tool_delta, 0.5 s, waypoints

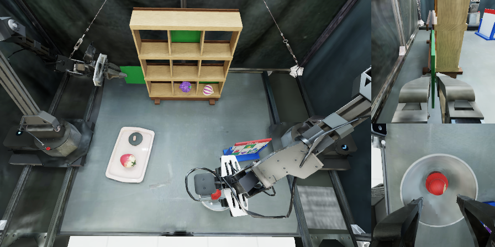R 117 589 74, -24 97 -2, -9 0 100, 46. L -263 621 565, 98 20 -1, -1 0 -100, 5. Camera 723, 1 89 46, 100 -2 0

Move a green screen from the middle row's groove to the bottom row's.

R500500500500500500501 L504498510501499500495
